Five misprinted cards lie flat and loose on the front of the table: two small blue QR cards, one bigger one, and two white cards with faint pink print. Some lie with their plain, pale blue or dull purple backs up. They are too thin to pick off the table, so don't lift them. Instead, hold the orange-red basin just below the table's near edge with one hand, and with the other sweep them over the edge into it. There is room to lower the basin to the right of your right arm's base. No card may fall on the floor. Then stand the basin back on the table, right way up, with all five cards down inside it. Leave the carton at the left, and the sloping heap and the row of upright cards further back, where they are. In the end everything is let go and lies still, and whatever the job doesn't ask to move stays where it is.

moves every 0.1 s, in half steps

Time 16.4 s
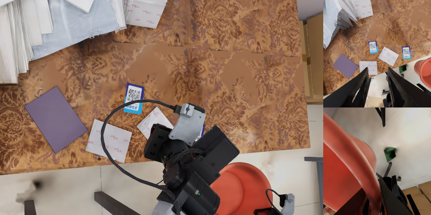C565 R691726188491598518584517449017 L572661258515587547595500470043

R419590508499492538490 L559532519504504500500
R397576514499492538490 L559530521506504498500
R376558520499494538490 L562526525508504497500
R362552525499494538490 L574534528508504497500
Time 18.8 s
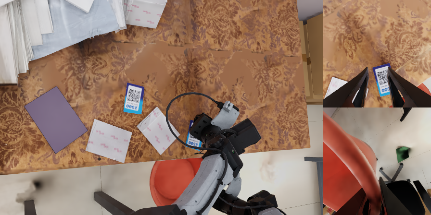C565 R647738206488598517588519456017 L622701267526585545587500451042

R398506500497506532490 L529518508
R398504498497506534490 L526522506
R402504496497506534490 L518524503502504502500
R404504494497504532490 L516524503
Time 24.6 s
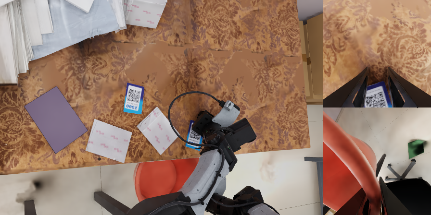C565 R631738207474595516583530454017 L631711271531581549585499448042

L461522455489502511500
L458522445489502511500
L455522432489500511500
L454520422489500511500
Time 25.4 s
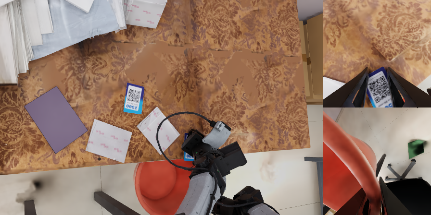C565 R631738207474595516583530454017 L622711255531581550585500448042

L429520414489500507500
L430520422489498507500
L433520430487498507500
L433520432487498509500
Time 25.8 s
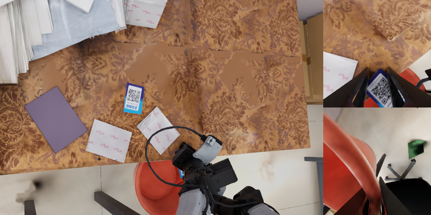C565 R631738207474595516583530454017 L615711247531581550585500447042

L433522432487498509500
L433522432487500509500
L450502450489500507500
L466482471489500507500
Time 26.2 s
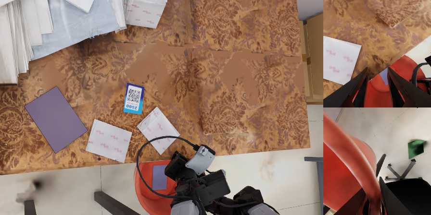C565 R631738207474595516583530454017 L609711240530582549585500447042

L461472505483506507540
L451462532478512504540
L457462535482512503537
L456458547482516501517
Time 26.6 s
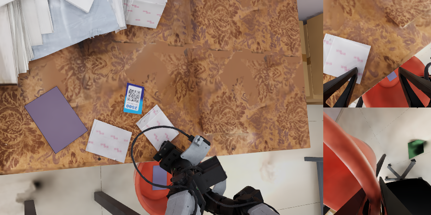C565 R631738207474595516583530454017 L603710245528586542584499446093

L457462541480526498509
L459462541478530498500
L454464547478530498500
L461468539478530498500
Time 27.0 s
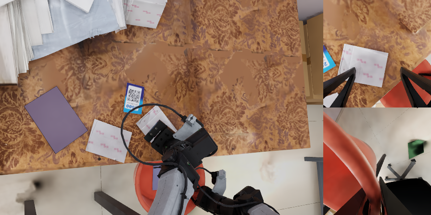C565 R631738207474595516583530454017 L596706256531589532579494440097

L470480524480530498500
L471496512480526500500
L474510500480522502500
L476512496480520502500
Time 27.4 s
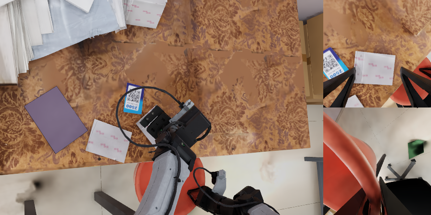C565 R631738207474595516583530454017 L592704262534591524573490433097

L480504496484516501500
L482500499486514501500
L484500499486512501500
L484500501486510501500
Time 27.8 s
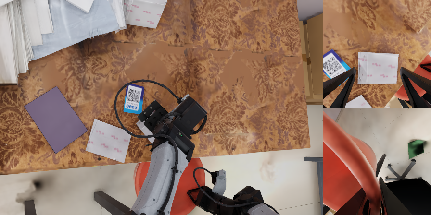C565 R631738207474595516583530454017 L590704264534592519570489429097

L484502499486510501500
L482502495488508499500
L487502491490506499500
L491502487490504499500
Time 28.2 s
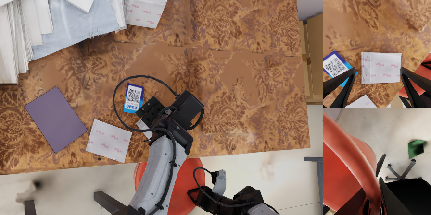C565 R631738207474595516583530454017 L589704265534593516568488428097

L495500488490504499500
L495500490492504497500
L495500490492502497500
L495500490492502497500
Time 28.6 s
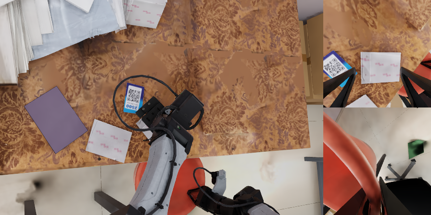C565 R631738207474595516583530454017 L589704265535593515567487427097

L495500490492502499500
L495500492
L498498496
hold
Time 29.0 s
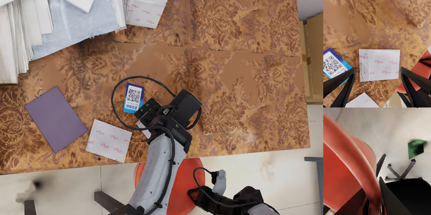C565 R631738207474595516583530454017 L588704263535593511567484427097

L502496502
hold
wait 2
L497516510
L495532516502504500500
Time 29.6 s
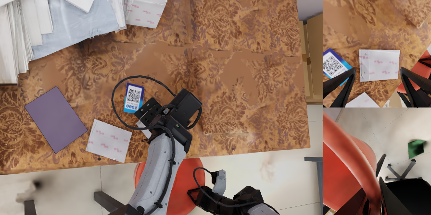C565 R631738207474595516583530454017 L588705264535593511566484427097

L495540516
L499540512
L498532500
L495530490
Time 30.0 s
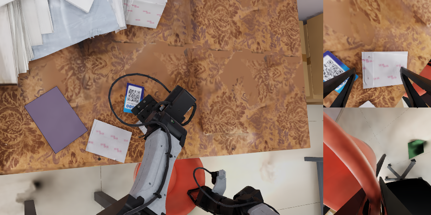C565 R631738207474595516583530454017 L587709266535593512566485426097

L489530483
L485526481
L495526467
L505526458
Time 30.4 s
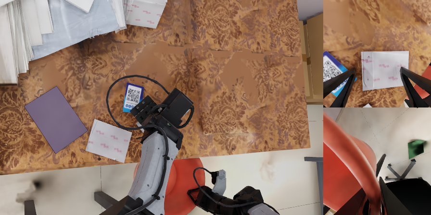C565 R631738207474595516583530454017 L587710266537592514565485425097

L518524445494502504500
L529526434492504505500
L541524417490510503500
L542524407490514505500
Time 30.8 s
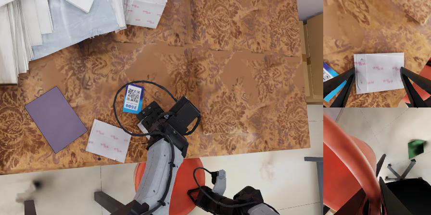C565 R631738207474595516583530454017 L592710262537591516562488423098

L538524403488516505500
L536524401486516505500
L532522398486518505500
L530522396486518503500
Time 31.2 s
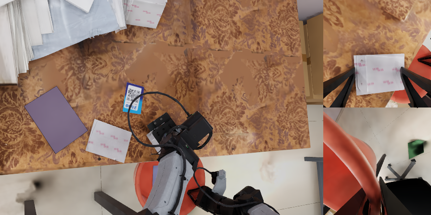C565 R631738207474595516583530454017 L600710253538592513556489418098

L526522396486518505500
L524522396486516505500
L520522399486516505500
L516522401486516505500
